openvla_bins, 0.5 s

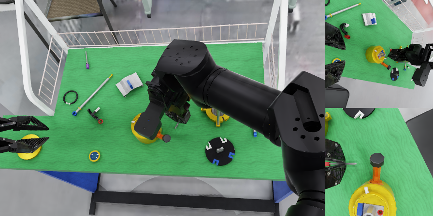R 48 31 891, 16 41 90, -86 -38 33, 3. L -290 65 777, 84 3 54, 24 88 -42, 24. Camera 874, -16 -39 -91

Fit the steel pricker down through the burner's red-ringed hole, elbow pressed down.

127 125 120 128 127 129 0 128 128 128 128 128 128 67
